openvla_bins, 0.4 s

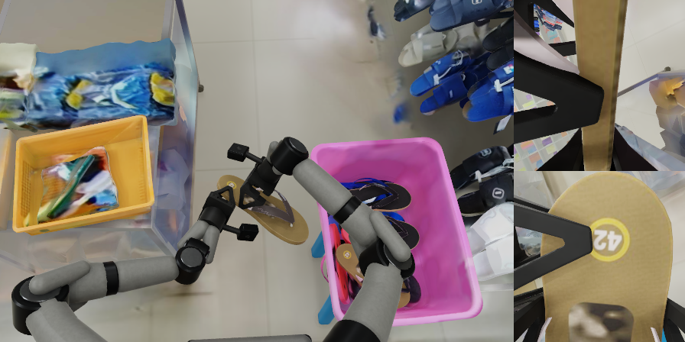R -20 61 1119, -51 60 62, 33 -53 78, 82. L -74 53 1112, 29 -59 76, -36 67 65, 14. Camera 1921, -1 -44 -90

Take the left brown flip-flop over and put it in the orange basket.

128 127 128 128 128 127 132 128 129 129 127 128 128 0
